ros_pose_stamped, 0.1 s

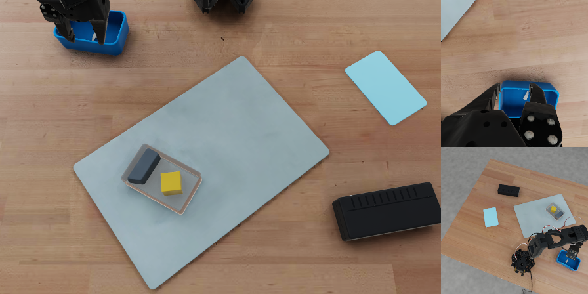R 114 -181 77, 2 -2 -100, -10 -99 2, 32. Camera 407 -8 464, -34 0 -94, 0 100 0
pose: {position: {x: 0.1137, y: -0.1807, z: 0.0775}, orientation: {x: 0.999, y: -0.049, z: 0.009, w: 0.009}}
gripper: {position: 0.0315}

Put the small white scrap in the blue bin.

pose: {position: {x: 0.1158, y: -0.1790, z: 0.0775}, orientation: {x: 0.999, y: -0.046, z: 0.008, w: 0.007}}
gripper: {position: 0.0313}
